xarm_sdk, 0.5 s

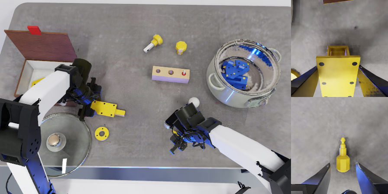R 234 -131 25, 18 17 -97, 72 -69 1, 35. L 342 183 27, -4 -26 -97, 98 -17 0, 52. Camera 2 1 882, 41 0 -91, 1 -100 1
right.set_servo_cartesian([234.3, -131.3, 24.9, 179.3, -14.5, 46.4])
right.set_gripper_position(336)
left.set_servo_cartesian([341.6, 182.7, 26.8, 179.8, 15.0, 79.9])
left.set_gripper_position(500)

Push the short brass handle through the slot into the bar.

right.set_servo_cartesian([236.9, -129.1, 12.5, 179.3, -14.5, 46.4])
right.set_gripper_position(347)
left.set_servo_cartesian([341.6, 182.7, 26.9, 179.8, 15.0, 79.9])
left.set_gripper_position(103)
